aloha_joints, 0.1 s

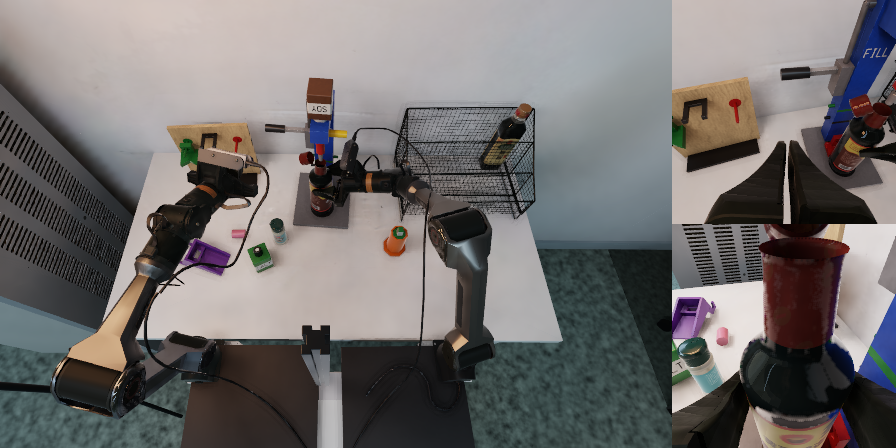R joints 16 125 -81 -86 -53 52, 436 25 150, 23 90 -36, 97 -24 2, 61. L joints -13 67 -55 -9 22 7, 355 201 316, 84 -22 -50, -26 -97 -1, 0. Camera -110 0 965, 46 -2 -89, 0 -100 2
[-0.228, 1.168, -0.966, -0.163, 0.387, 0.128, 0.00, 0.283, 2.184, -1.411, -1.507, -0.926, 0.914, 0.62]

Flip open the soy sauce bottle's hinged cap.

[-0.228, 1.168, -0.966, -0.163, 0.387, 0.128, 0.00, 0.278, 2.191, -1.403, -1.497, -0.930, 0.889, 0.51]
